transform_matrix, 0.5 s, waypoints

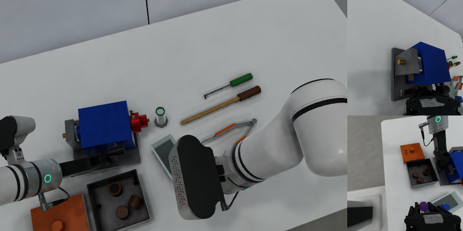R 252 8 99, 5 40 -91, 99 -15 -1, 21. L 385 138 33, 22 -58 -79, -9 -82 57, 0. Camera 170 53 679, 38 -12 -92, -30 -95 0
right matrix: 0.142 0.988 0.053 0.252 0.903 -0.151 0.402 0.008 0.405 -0.009 -0.914 0.099; gripper: 0.021
left matrix: 0.971 -0.093 0.220 0.385 0.053 -0.816 -0.576 0.138 0.233 0.571 -0.787 0.033; gripper: 0.000

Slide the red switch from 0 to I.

right matrix: 0.487 0.844 0.224 0.389 0.771 -0.536 0.344 -0.012 0.410 0.005 -0.912 0.096; gripper: 0.011
left matrix: 0.971 -0.090 0.223 0.388 0.057 -0.815 -0.576 0.158 0.234 0.572 -0.786 0.028
